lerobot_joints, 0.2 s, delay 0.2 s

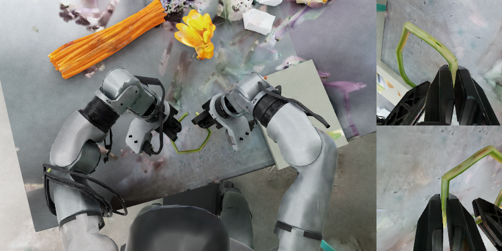R joints -105 -33 108 30 -66 -52 -22, 267 -22 61, -19 40 -89, -59 68 43, 3. L joints -80 36 -55 27 90 -88 4, 252 36 64, -19 -40 -89, 59 68 -43, 3. Camera 151 1 871, 13 1 -99, 4 -100 -1
{"right_j1.pos": -105.1, "right_j2.pos": -33.3, "right_j3.pos": 108.3, "right_j4.pos": 29.7, "right_j5.pos": -65.7, "right_j6.pos": -51.6, "right_j7.pos": -22.1, "right_grip.pos": 4, "left_j1.pos": -80.4, "left_j2.pos": 36.0, "left_j3.pos": -54.8, "left_j4.pos": 26.7, "left_j5.pos": 90.3, "left_j6.pos": -87.9, "left_j7.pos": 3.8, "left_grip.pos": 3}

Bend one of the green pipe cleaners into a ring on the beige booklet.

{"right_j1.pos": -107.5, "right_j2.pos": -27.0, "right_j3.pos": 112.2, "right_j4.pos": 34.6, "right_j5.pos": -80.4, "right_j6.pos": -48.8, "right_j7.pos": -39.9, "right_grip.pos": 0, "left_j1.pos": -80.6, "left_j2.pos": 35.3, "left_j3.pos": -55.8, "left_j4.pos": 26.0, "left_j5.pos": 92.1, "left_j6.pos": -87.8, "left_j7.pos": 5.8, "left_grip.pos": 0}
